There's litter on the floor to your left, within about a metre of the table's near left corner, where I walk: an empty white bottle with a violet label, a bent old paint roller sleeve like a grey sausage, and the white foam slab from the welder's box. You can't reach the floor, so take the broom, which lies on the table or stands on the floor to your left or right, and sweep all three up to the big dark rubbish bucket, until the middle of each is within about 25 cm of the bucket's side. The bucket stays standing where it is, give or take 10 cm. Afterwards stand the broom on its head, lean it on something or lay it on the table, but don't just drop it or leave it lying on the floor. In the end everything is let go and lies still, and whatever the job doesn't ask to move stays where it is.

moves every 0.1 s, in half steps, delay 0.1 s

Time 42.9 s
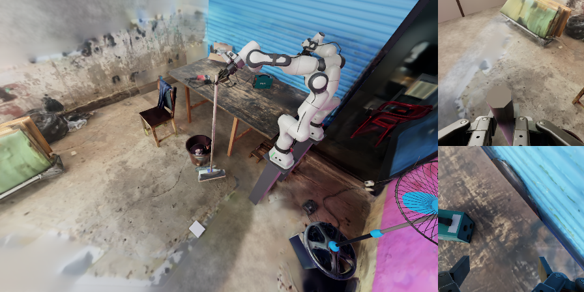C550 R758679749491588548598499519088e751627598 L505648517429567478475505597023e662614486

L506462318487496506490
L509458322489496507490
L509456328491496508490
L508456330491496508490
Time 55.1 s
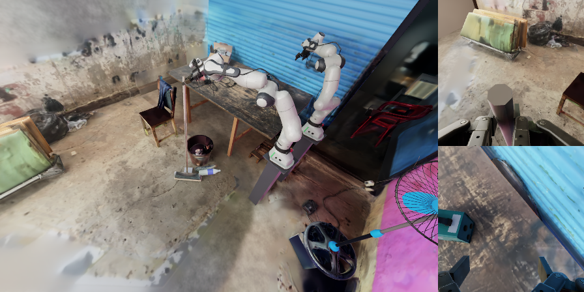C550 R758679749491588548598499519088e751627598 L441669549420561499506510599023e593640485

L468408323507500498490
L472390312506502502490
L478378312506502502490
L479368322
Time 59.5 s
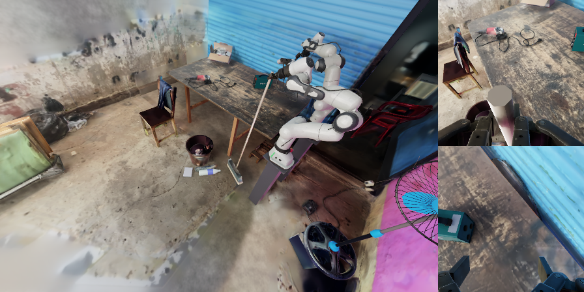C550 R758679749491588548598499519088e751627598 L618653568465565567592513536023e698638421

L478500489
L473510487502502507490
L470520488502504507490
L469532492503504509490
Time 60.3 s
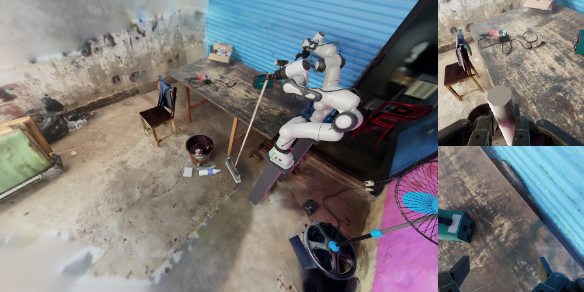C550 R758679749491588548598499519088e751627598 L612656567464563569592512537023e696636421

L507564492503504509490
L527558477504504508490
L542550463506502508490
L553538448506502506490
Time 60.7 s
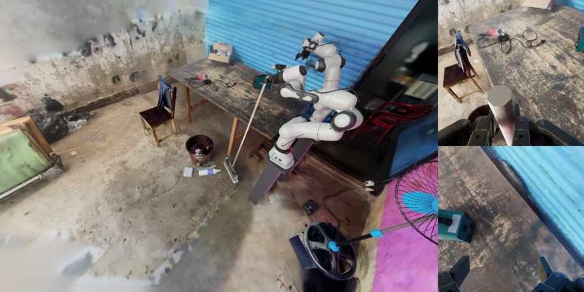C550 R758679749491588548598499519088e751627598 L612664568464562570593513535023e694636420

L556526434509500509490
L553518429509498509490e549636417
L551514430512496508490e547644421
L539512439511496506490
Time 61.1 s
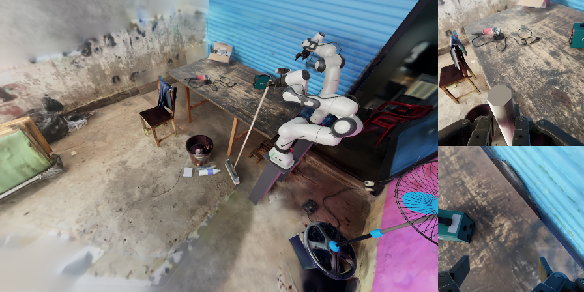C550 R758679749491588548598499519088e751627598 L619668563466561571593514533023e696643413

L528510448509494505490
L515508461509496505490
L508506471507496504490
L503508478507496504490
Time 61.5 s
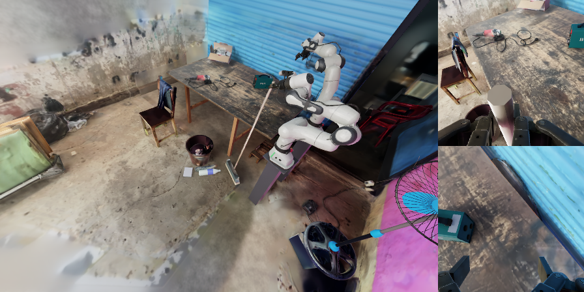C550 R758679749491588548598499519088e751627598 L623668559465559572593514534023e700653408

L500508481505496504490
L500508481505496504490
L499508483505496504490
L499504483505496504490
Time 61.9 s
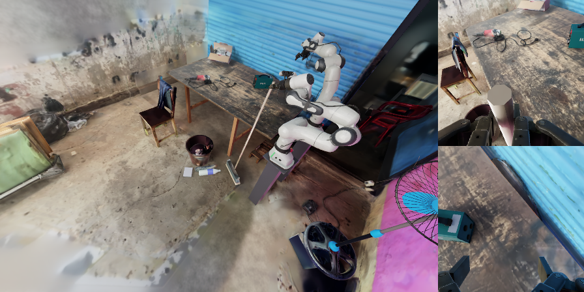C550 R758679749491588548598499519088e751627598 L624669558464559572593514534023e700655407

L501498485505498504490
L499490489505498504490
L498488493504500506490
L499488497
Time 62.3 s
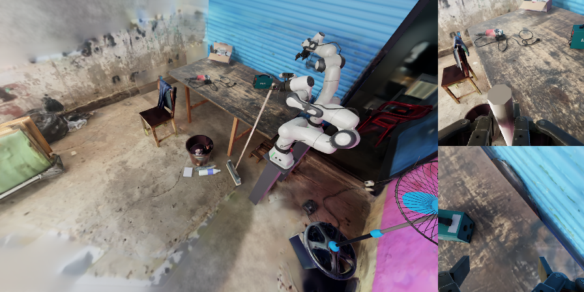C550 R758679749491588548598499519088e751627598 L624670556463558573592514536023e700658405

L497492501
L497496503
L497500503
L496502505
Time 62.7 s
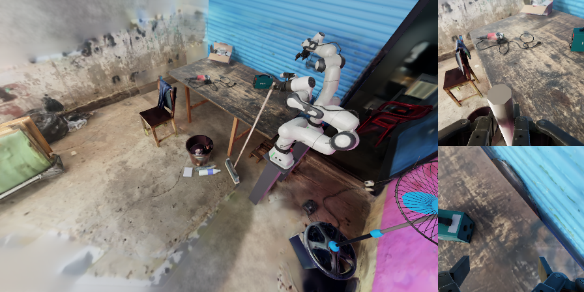C550 R758679749491588548598499519088e751627598 L624668556462556574592515536023e701660404

L497502503
L497502503
L497502503
L497502503
L497502503
L497502503
L497502503
L497502503
L497500503
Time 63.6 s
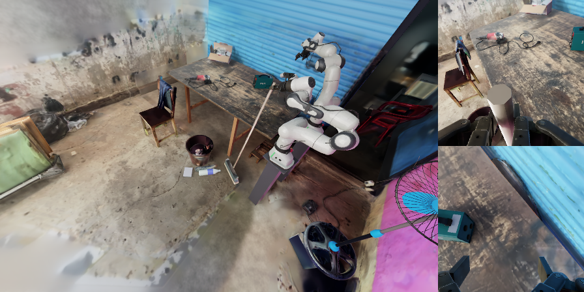C550 R758679749491588548598499519088e751627598 L624669556462556573592515536023e701660404

L497500503
L497498503
L497496501
L497494501
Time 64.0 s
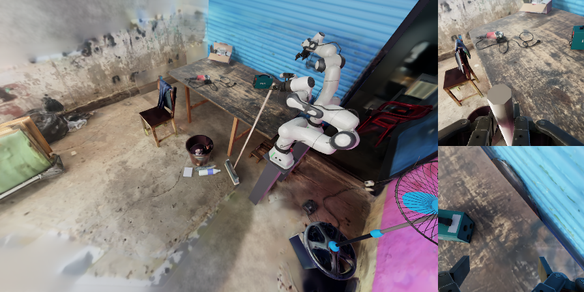C550 R758679749491588548598499519088e751627598 L624669556462557573592515535023e701659405

L500494500
L500494500
L500496500
L500496500
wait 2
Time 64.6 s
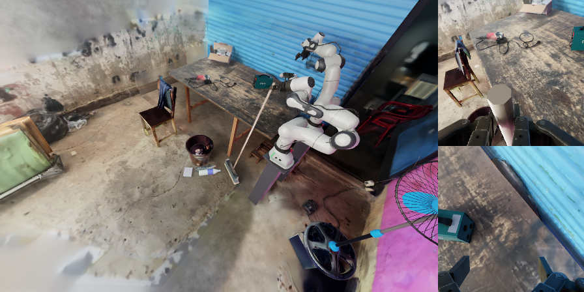C550 R758679749491588548598499519088e751627598 L624669556462557573592515536023e701659405

hold
hold
hold
hold
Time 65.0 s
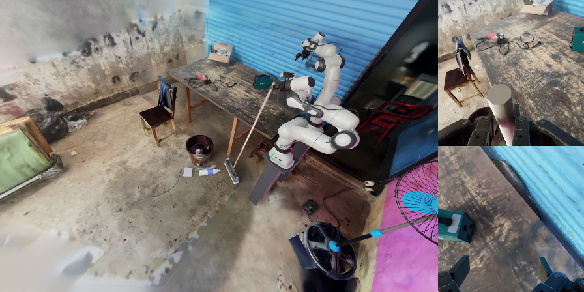C550 R758679749491588548598499519088e751627598 L624668556462556573592515536023e701659405

hold
L501494498
L499484496
L499484496499500497540
L499488497498500499540
L499494497500500500540
L499506497499500497540
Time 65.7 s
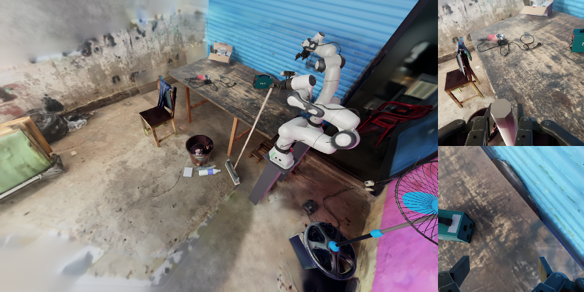C550 R758679749491588548598499519088e751627598 L624664556462556574592516536037e701659406

L497526495496500494540
L496534492496500494532
L498536493496500494519
L499532496496500494507
